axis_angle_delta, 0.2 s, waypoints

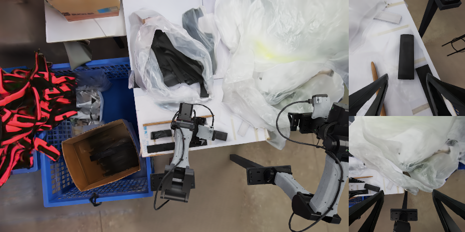R 274 -268 1062, 43 3 -90, 1 -100 -3, 98. L 224 72 808, -17 -60 -79, -97 25 2, 76. Camera 258 215 2019, 4 -1 -100, -6 -100 1

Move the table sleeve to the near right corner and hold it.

right position: 0.0 0.0 0.0; rotation: 0.19 -0.87 -0.46 0.1; gripper: 9.8
left position: 0.1 -1.1 0.7; rotation: -0.42 -0.10 -0.90 3.9
